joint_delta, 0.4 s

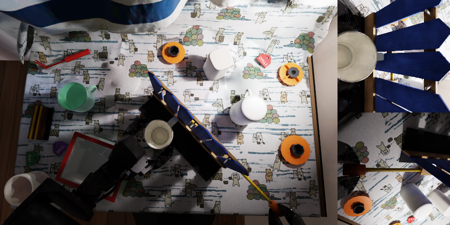R joints 92 -22 -1 -124 34 -4 -15, -13 -262 115, 63 8 -77, 63 -63 45, 20. L joints 49 26 -19 -132 -12 25 -14, 184 57 109, 52 -53 -67, -71 -70 0, 80. Camera 157 24 691, 15 2 -99, 2 -100 -1

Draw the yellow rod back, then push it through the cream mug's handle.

R500503502536520479456480 L500500500500500500500459
